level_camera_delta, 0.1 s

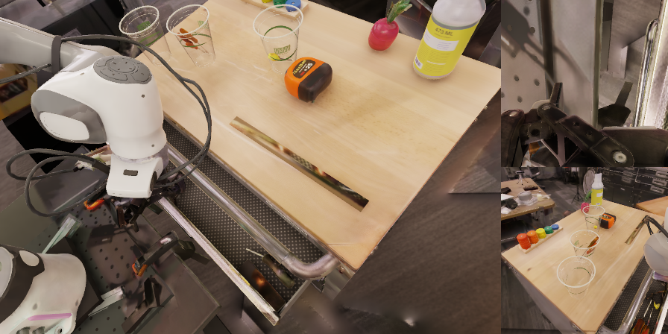R -323 545 196, -30 90 -30, 64 43 64, 87. Camera 451, -18 86 47, 98 20 0

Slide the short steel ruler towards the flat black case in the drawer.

R504496500499499499501
